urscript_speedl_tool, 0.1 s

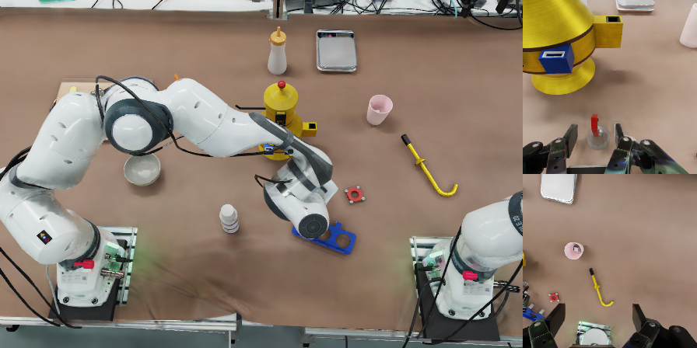R 533 703 776, 1 100 -10, 99 1 17, 84. L 124 1133 532, 2 71 70, 100 0 -3, 50. Camera 1158, -1 90 44, 100 1 0

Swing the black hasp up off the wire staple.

speedl(in_tool([0.000, 0.000, 0.000, 0.00, 0.00, 0.00]), a=5) # right
rq_move(2) # right
speedl(in_tool([0.085, -0.035, -0.141, 0.00, 0.19, 0.00]), a=5) # left
rq_move(105) # left
